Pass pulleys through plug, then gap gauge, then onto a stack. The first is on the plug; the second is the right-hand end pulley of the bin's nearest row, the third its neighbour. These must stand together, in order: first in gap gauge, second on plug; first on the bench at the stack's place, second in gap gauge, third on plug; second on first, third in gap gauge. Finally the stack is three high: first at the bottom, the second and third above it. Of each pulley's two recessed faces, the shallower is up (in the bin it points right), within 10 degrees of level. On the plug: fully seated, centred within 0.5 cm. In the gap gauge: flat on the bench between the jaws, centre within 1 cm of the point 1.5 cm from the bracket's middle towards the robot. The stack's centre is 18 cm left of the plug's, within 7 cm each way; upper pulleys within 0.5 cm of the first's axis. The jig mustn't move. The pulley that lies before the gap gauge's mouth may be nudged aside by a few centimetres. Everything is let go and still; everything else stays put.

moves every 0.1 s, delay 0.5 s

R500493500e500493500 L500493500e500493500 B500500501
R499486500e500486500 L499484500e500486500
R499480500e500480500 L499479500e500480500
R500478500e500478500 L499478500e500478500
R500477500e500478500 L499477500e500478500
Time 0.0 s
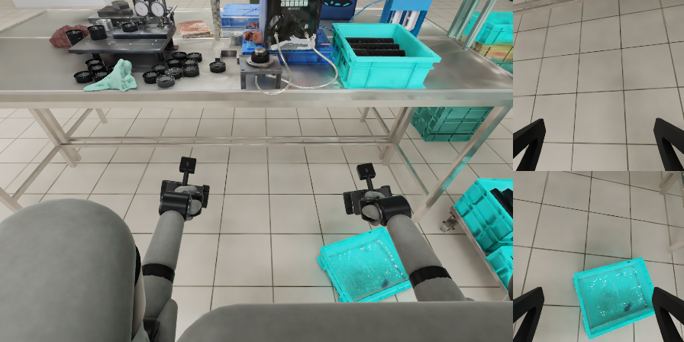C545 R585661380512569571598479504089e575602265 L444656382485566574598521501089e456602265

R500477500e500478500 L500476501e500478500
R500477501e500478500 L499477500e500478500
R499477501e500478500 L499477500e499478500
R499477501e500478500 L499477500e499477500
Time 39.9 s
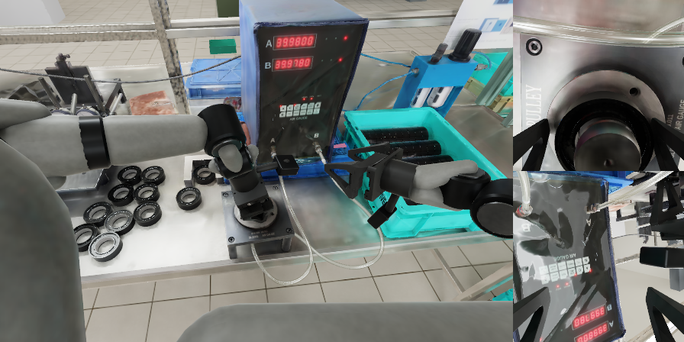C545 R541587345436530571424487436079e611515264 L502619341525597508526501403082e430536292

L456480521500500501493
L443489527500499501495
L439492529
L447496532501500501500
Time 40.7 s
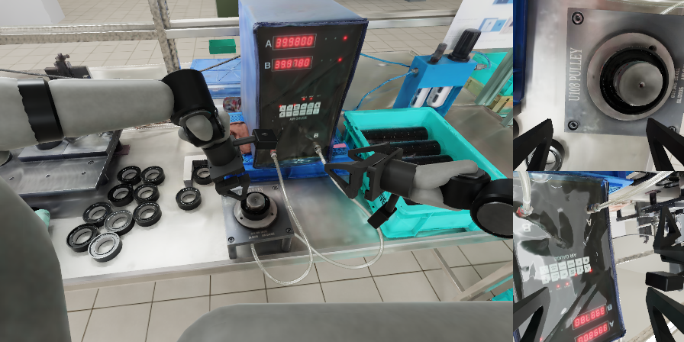C545 R541587345436530571424487436079e611515264 L485607349526596506524499403076e426525286

L491520546499506499500
L491519544499506499500e523531527
L492519540499505499500e527530526
L499521521499503499500
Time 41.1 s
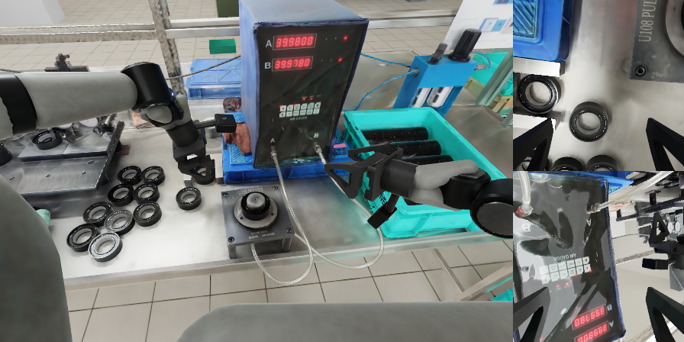C545 R541587345436530571424487436079e611515264 L468609366524597507523501403076e427527287

L504521504
L506516499
L502511501
L498506502
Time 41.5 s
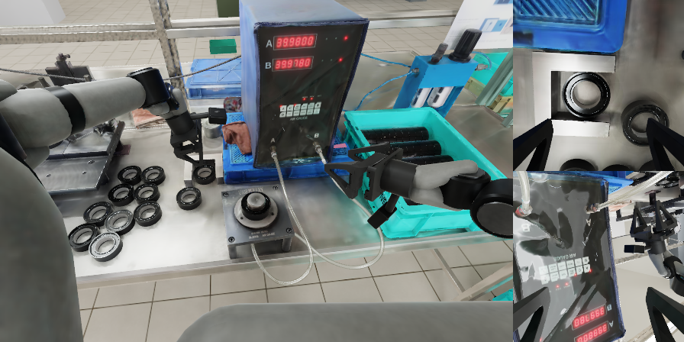C545 R541587345436530571424487436079e611515263 L462616386525597506516502401076e434537296

L499502503
L500498503
L500497503
L500497503
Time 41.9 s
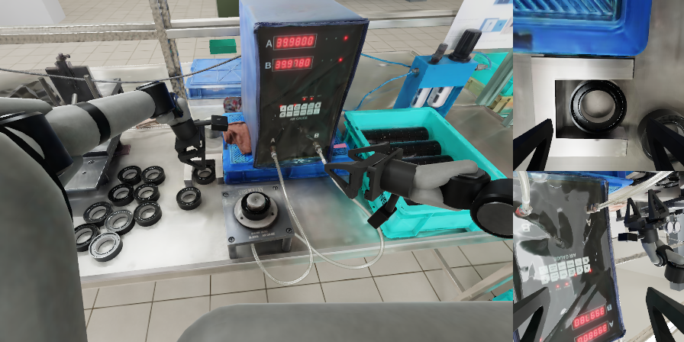C545 R541587345436530571424487436079e611515263 L463625385525597503514499401076e439543300

L500497502
L500497502
L499496502
L499497502
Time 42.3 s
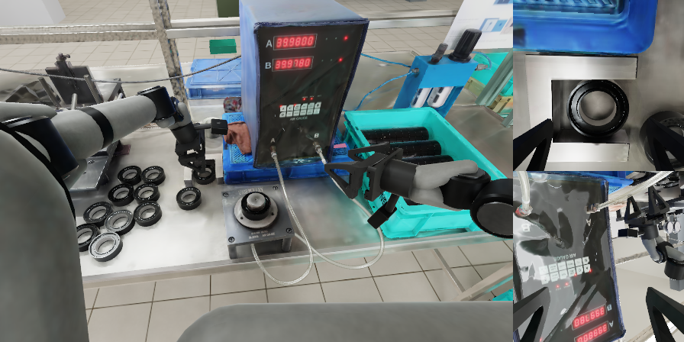C545 R541587345436530571424487436079e611515263 L463626386525597503514500401076e439544300

L500497502
L500498501
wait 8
L500508500
L500518500
L500525497
L503526496
L503520498
L503516499
L502512499
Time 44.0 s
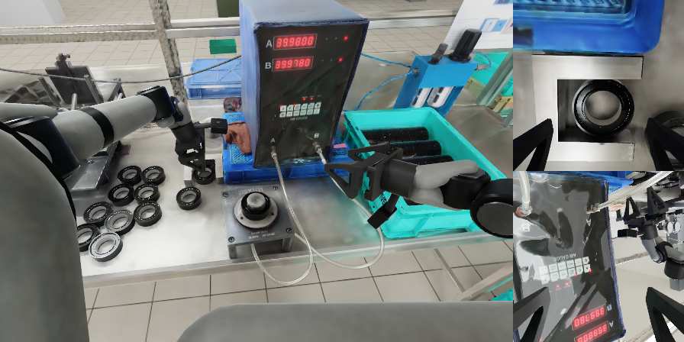C545 R541587345436530571424487436079e611515263 L462628387525597505514501401076e440545301

L502509499
L502503499499500500482
L502500499500500500482
L501499499500500500491
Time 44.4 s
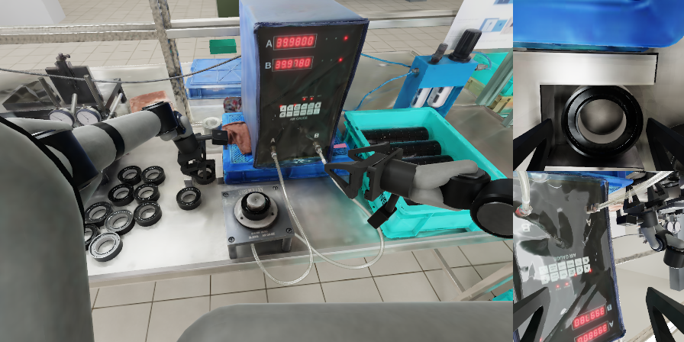C545 R541587345436530571424487436079e611515263 L462637386525597504514501401076e442550302

L500499499500500500492
L501500499499500500492
L501500499499500499492
L500495499
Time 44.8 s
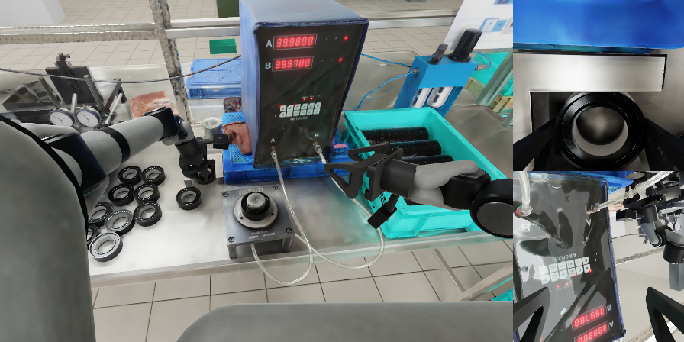C545 R541587345436530571424487436079e611515263 L462638386525597504514501401067e443551302

L500490499
L499480499
L501470499
L499467491500499500490
L497470480
L494480462500497500490
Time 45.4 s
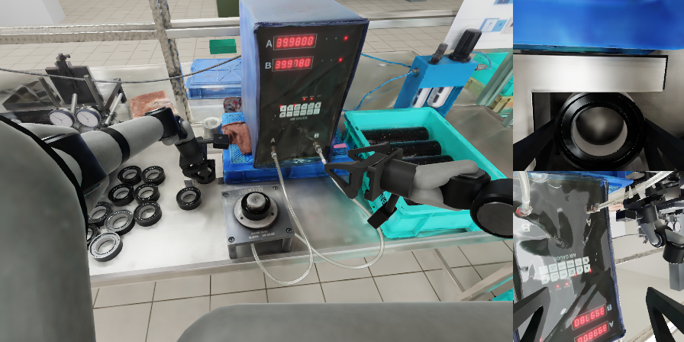C545 R541587345436530571424487436079e611515263 L463638386525597504514501401067e442550302

L487487452500495500490
L484489446500494501490
L484487447501494501490
L488486448501495500490e473475460
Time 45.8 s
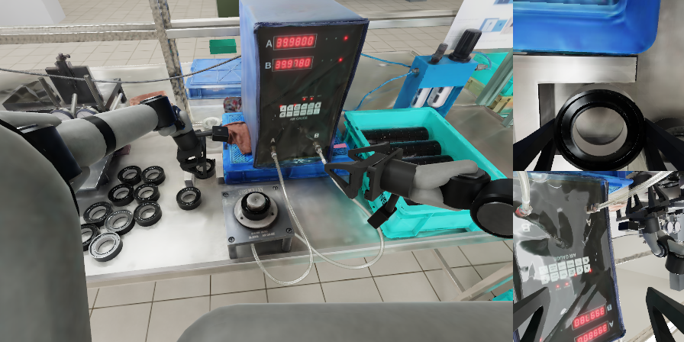C545 R541587345436530571424487436079e611515263 L464628382526597503513499401067e436544297

L488487448500495500490e478476460
L487490448500495501490
L488492447500495501490
L492498467500497500490
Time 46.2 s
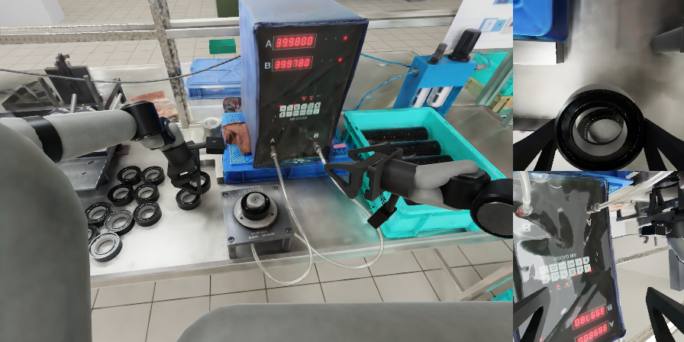C545 R541587345436530571424487436079e611515263 L461624358526597505519500402067e422533282

L493506487
L495511499
L499513498
L499510500
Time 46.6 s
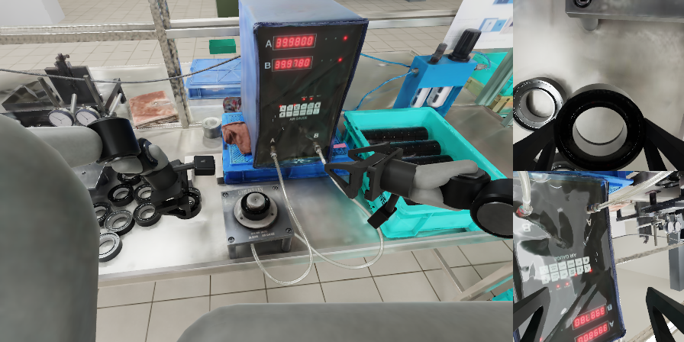C545 R541587345436530571424487436079e611515264 L459622338525597506523500403066e416526271

L500506501
L500502501
L499500502
L500500502
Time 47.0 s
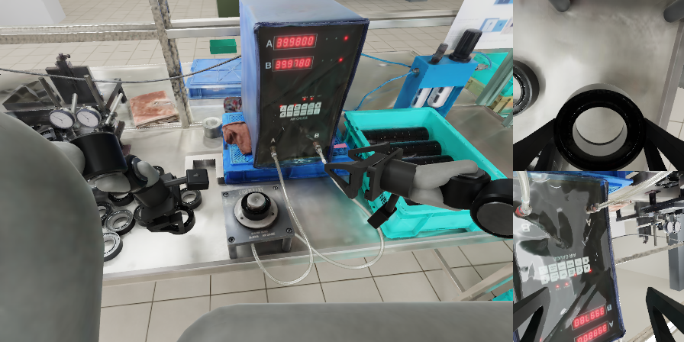C545 R541587345436530571424487436079e611515263 L457624335525597507525500403066e415524267

L499500502
L499500502
hold
hold
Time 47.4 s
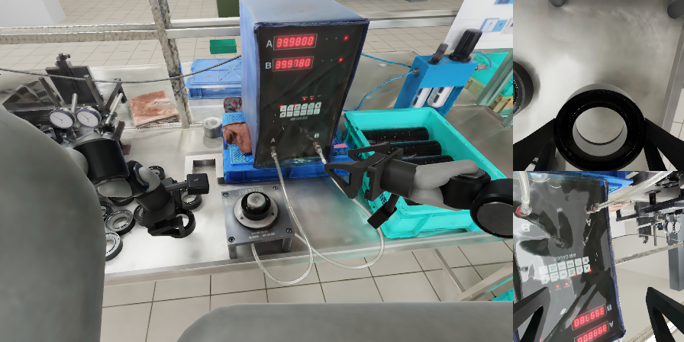C545 R541587345436530571424487436079e611515263 L457626335525597506525500403066e415525267

hold
hold
hold
R505500501497504500485 L500504499
R510501501494508501485 L500510498
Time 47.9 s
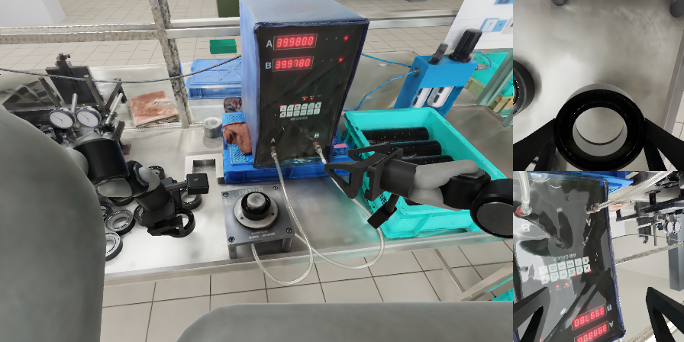C545 R541587345436530571424487436079e611515263 L457626335525597507525500403067e415526268

R520502502488515502492 L500517497
R527503504483521503500 L499521496
R531503504482523504500 L500519496
R530501505482523504500 L500515496
R531501504482523503500 L501509497
R530500504482523503500 L500506498
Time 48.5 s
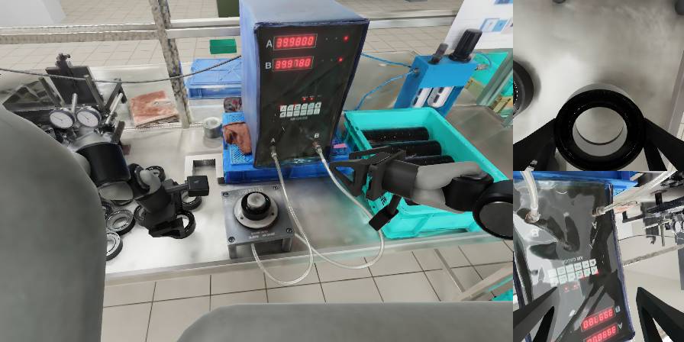C545 R546589346446538575416477451064e612513260 L456631335525597507525501403066e415528269

R530502503482523503500
R530502503482522503500
R529502502482522504500 L501499501500499500519
R530502503482523503500 L501499501500499500518
